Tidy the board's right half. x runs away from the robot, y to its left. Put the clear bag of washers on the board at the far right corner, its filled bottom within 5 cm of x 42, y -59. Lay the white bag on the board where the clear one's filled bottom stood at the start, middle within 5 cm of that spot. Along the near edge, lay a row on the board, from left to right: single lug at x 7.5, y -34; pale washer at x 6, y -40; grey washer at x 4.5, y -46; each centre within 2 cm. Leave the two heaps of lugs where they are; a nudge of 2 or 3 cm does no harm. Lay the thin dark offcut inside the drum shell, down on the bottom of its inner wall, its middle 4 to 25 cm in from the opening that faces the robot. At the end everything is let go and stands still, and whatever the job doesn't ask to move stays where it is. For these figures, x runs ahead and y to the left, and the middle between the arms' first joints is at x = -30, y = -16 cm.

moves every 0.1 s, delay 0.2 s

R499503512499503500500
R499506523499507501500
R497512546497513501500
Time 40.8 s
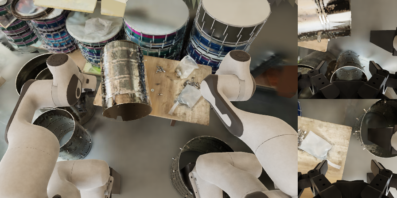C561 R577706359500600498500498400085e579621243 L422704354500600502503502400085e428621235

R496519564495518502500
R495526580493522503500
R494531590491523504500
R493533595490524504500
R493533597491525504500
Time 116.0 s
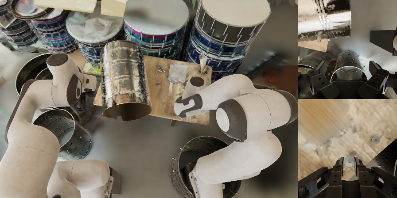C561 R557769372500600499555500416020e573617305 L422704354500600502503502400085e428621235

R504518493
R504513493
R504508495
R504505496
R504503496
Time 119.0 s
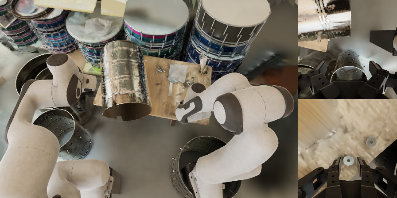C561 R559776369500600499554500416032e573619309 L422704354500600502503502400085e428621235

R500489498
R500477499
R494463508500502500500
R489453516500504500500
R475462536501508500500
R463476554500513500500
R453492566500516500500
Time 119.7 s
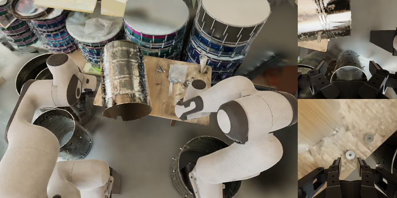C561 R557767370499600499551500414032e573617303 L422704354500600502503502400085e428621235

R448506573498517500500
R447516576497517500500
R449521578496517499500
R451523580496517498500
R452522582497517498500
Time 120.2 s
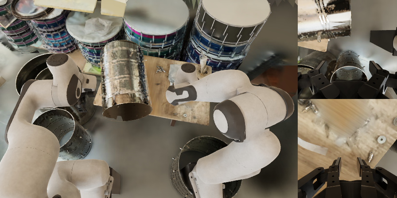C561 R541758390497600502532503405032e570619307 L422704354500600502503502400085e428621235

R454520583498517497500
R455519583498517496500
R461525575499515496500
R467531568499513496500
R480542549500508495500
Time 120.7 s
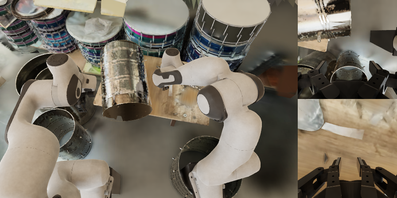C561 R522760415494600499509500400032e563631326 L422704354500600502503502400085e428621235

R492549533500504495500
R500545520500502495500
R504538514500500495500
R504527513501500495500
R504519513502499495500
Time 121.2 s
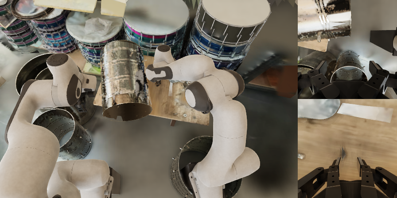C561 R514770427494600498499497400032e558643338 L422704354500600502503502400085e428621235

R503515513503499496500
R504514512503499496500
R504515511503499495500
R504516510502499495500
R504516510502499495500
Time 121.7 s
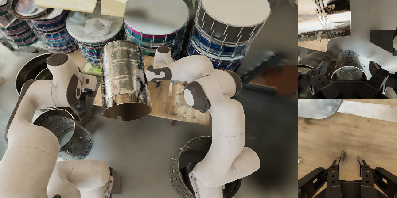C561 R514773427494600497499497400032e557645340 L422704354500600502503502400085e428621235

R504515510502499495500
R504514511503499495500
R504513511503499495500
R503512510502499496500
R501509507
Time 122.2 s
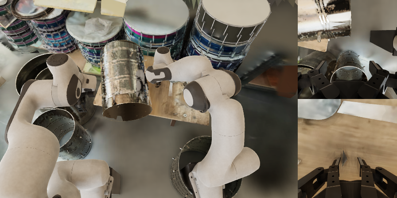C561 R514775428496600498499498400032e556646340 L422704354500600502503502400085e428621235

R500505505
R501502502
R501502500
R501502499
R501502499
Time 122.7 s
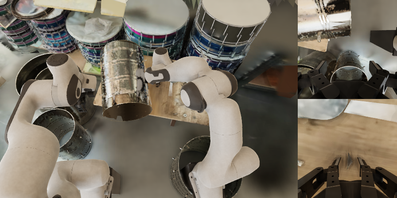C561 R514777430499600499500499400032e555648341 L422704354500600502503502400085e428621235

R501502499
R501502499
R501502499
R501502499
R501502499
R501502499
R502502499500500500468
R502502499500500500468
R502502499500500500468
R502500498499501500482
R502500496499500500491
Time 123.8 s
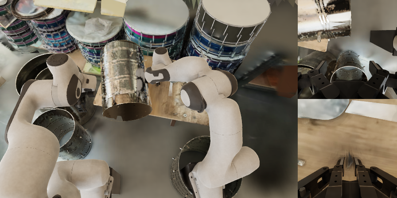C561 R514777430499600500500500400013e555648341 L422704354500600502503502400085e428621235

R502500496499500500491
R501487497499500500491
R500474497
R500464498
R499453498
R499457496
R500465494
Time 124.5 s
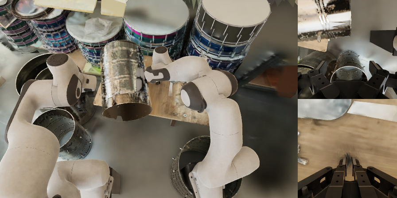C561 R514774431499600500500500400009e555648341 L422704354500600502503502400085e428621235

R500476492
R500484491
R500488491
R500492491
R499495492
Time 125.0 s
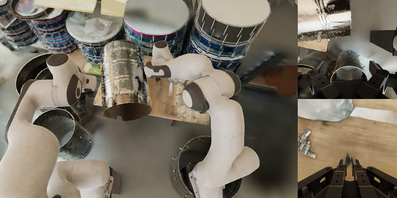C561 R514766432499600500500500400009e556644338 L422704354500600502503502400085e428621235

R499498494
R499499497
hold
R499501502
R499501502
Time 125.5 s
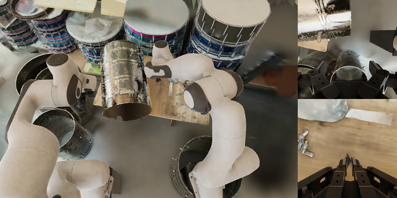C561 R514764430499600499500499400009e556642337 L422704354500600502503502400085e428621235

R499501502
R499501502
R499501502
R499501502
R499501502
R499501502
R499501502
R499501502
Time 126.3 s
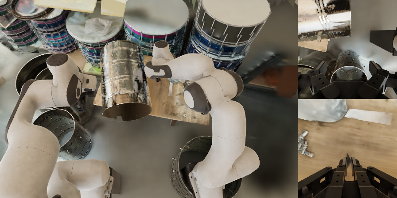C561 R514764430499600499499499400009e556642336 L422704354500600502503502400085e428621235

R499501502
R499502501
R503501491502494499491
R506500480504488498491
R513498458508477496491
R521494439511468493491
R527488422513461490491
R530484411514458489491
R530482407515456489491
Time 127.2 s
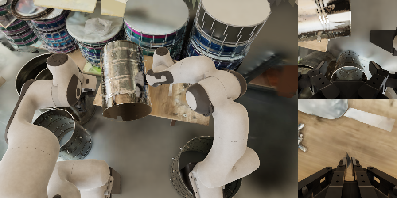C561 R515767423499600507519507402009e558637332 L422704354500600502503502400085e428621235

R531482407515456489491
R531483411514458490491
R524486432510469493491
R519487442509475494491
R513489456507480496491
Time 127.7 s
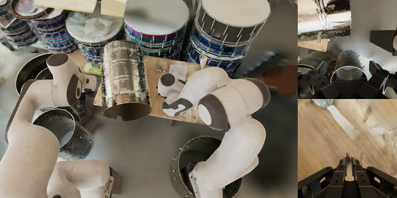C561 R524764394502596527568518429009e562623314 L422704354500600502503502400085e428621235

R509490450511475494491
R506491440513469492491
R492491433519464489491e514486460
R479490427523460486491e511486452
R457489431529460483491e501487452
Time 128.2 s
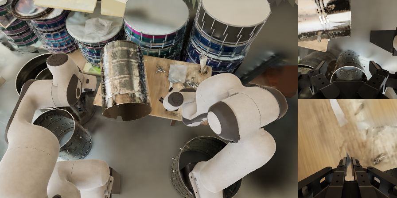C561 R528762377499593536586519454009e566618304 L422704354500600502503502400085e428621235

R437487438534461482491e490491455
R419486452535467486491
R413488465532473489491
R414494483526482493491
R415502495520489495491
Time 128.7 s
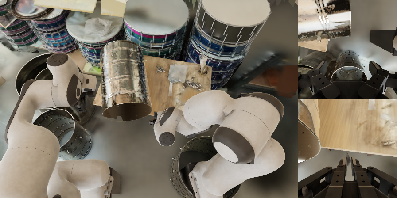C561 R514762355496581558600508496009e564616293 L422704354500600502503502400085e428621235

R414512509515495498491
R414520518511498498491
R428526533508500498491
R441528544506501498491
R460527554504501498491
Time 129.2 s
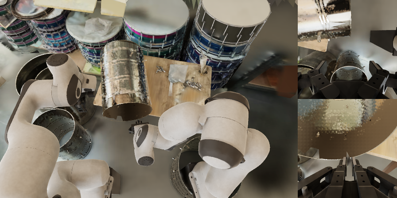C561 R481760350487562577599503515009e548621295 L422704354500600502503502400085e428621235

R472523560504500498491
R481518559504499498491
R486515554503498498491
R488513541502497499491
R489510531502496499491
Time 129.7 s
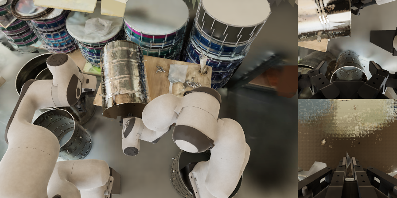C561 R469768366490560579599501511009e535631306 L422704354500600502503502400085e428621235

R490506520502496499491
R491503513503496499491
R492500510503496499491
R492499509503496499491
R493498509503496499514
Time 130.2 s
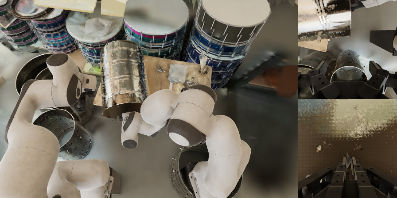C561 R468772373491561579599501510009e533635311 L422704354500600502503502400085e428621235

R493498508503496499513
R495499508502497500513
R497500505502498500506
R498501503
hold
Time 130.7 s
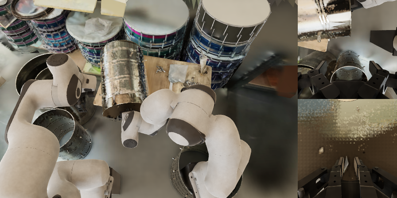C561 R467771375489559580599501513022e533635311 L422704354500600502503502400085e428621235

R498500498
R499499498
R499499498
hold
hold
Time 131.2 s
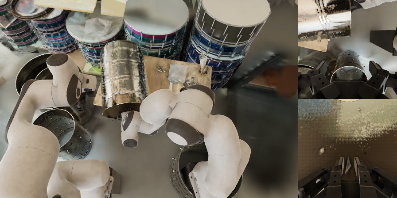C561 R466772376488559580599500515022e532636311 L422704354500600502503502400085e428621235

R502499500
R502499500
hold
hold
hold
hold
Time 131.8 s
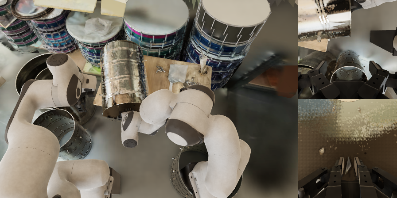C561 R466772376488559580599501514022e532636311 L422704354500600502503502400085e428621235

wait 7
R502491492
R503483484
R505471466500500500511
R508461451500501500511
R511457439500502500525
R514456434500501499516
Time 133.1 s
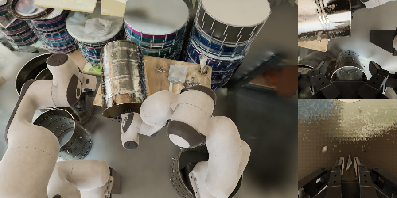C561 R466769371487559580599501515027e533634308 L422704354500600502503502400085e428621235

R515462445500501498522
R515469457500501497510
R513480476499501497507
R510489490499501496500
R508496498499501496500
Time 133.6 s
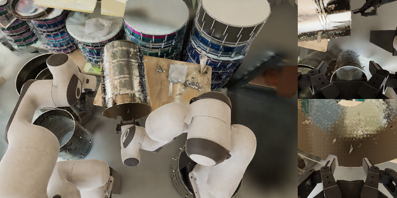C561 R468757351486558580599504515054e541624296 L422704354500600502503502400085e428621235

R506499500499501496500
R504500500498502496500
R504500500498502496500
R502499500499501497500
R500498500
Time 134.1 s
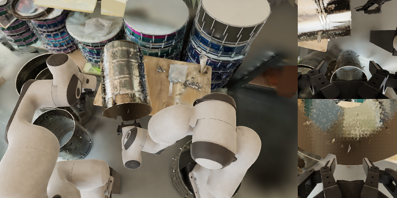C561 R470755349487558580599502514054e544622294 L422704354500600502503502400085e428621235

R498498501
R498498501
R498499501
hold
hold
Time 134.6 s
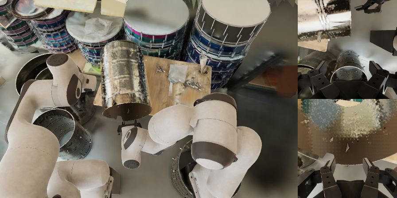C561 R470755349489559580599500514054e544622294 L422704354500600502503502400085e428621235

hold
hold
hold
hold
hold
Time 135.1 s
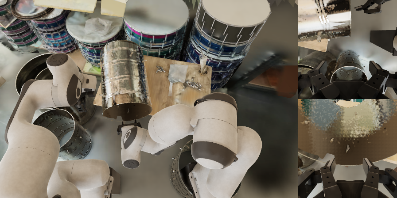C561 R470755349489559580599500514054e544622294 L422704354500600502503502400085e428621235

hold
hold
hold
hold
hold
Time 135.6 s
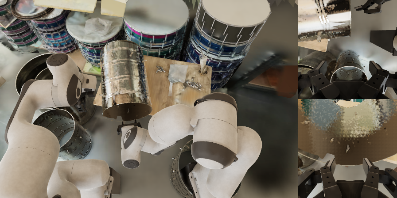C561 R470755349489559580599500514054e544622294 L422704354500600502503502400085e428621235

hold
hold
hold
hold
hold
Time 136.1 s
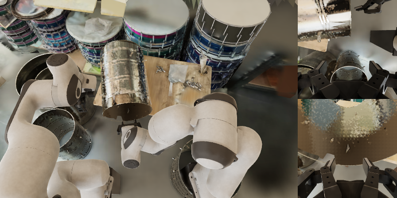C561 R470755349489559580599500514054e544622294 L422704354500600502503502400085e428621235

done
